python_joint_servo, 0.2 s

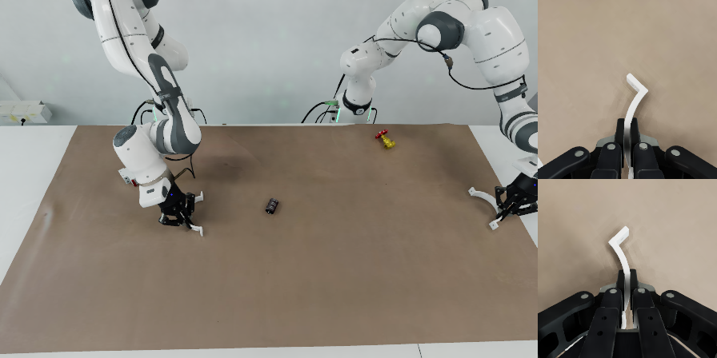R joints -8 15 21 -130 32 162 -67, 593 -249 19, 27 33 -90, 77 -63 0, 7. L joints 22 29 13 -101 -42 130 102, 588 761 24, 34 -25 -91, -62 -79 -1, 8. Camera 1036 -32 885, -58 4 -82, 3 100 2
right.servo_j([-0.145, 0.259, 0.372, -2.265, 0.550, 2.824, -1.163])
right.gripper.move(0.007)
left.servo_j([0.391, 0.508, 0.226, -1.770, -0.736, 2.267, 1.787])
left.gripper.move(0.008)

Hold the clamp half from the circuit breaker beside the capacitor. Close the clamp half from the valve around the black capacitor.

right.servo_j([-0.142, 0.176, 0.356, -2.263, 0.521, 2.738, -1.116])
right.gripper.move(0.000)
left.servo_j([0.383, 0.462, 0.243, -1.757, -0.695, 2.214, 1.741])
left.gripper.move(0.000)
